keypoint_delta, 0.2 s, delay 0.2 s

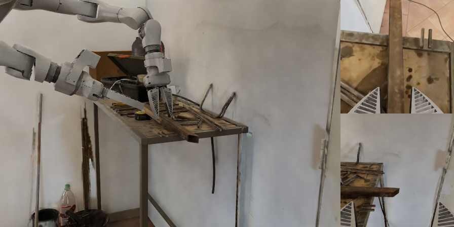R -111 213 1086, 85 40 36, 40 -3 -92, 119. L -23 311 1350, 17 94 -30, -87 0 -49, 45. Camera 363, 0 22 98, 100 -1 0

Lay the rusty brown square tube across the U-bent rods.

L502511497497501499505501504
